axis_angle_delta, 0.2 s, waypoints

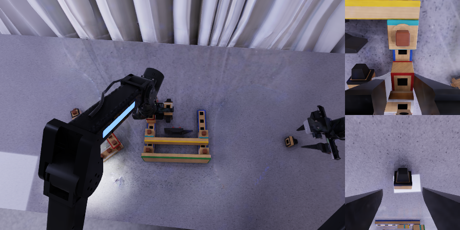R 370 -434 58, 1 50 -87, -100 3 0, 58. L 455 93 38, 13 0 -99, 1 100 0, 31. Camera 150 -6 709, 42 3 -91, 2 -100 -2

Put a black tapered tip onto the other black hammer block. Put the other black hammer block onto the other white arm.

right position: 0.0 0.0 0.0; rotation: -0.05 0.97 -0.23 0.1; gripper: 5.8
left position: -1.3 0.3 -1.9; rotation: 0.18 0.98 0.00 3.6; gripper: 1.7
